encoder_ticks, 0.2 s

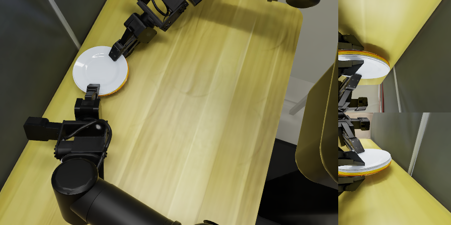R joints -12 -20 3 -73 -82 59 0, 466 -140 29, 47 73 -50, -16 -48 -86, 21. L joints -20 8 -15 -67 75 54 3, 478 -15 28, 37 -79 -49, 9 -49 87, 20. Camera 186 212 691, 12 -34 -93, -94 -34 0
1914,1816,2086,1213,1118,2720,2049,21,1818,2143,1881,1290,2905,2667,2080,20

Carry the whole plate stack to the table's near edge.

1915,1816,2087,1212,1118,2719,2046,0,1819,2142,1882,1285,2908,2668,2085,0
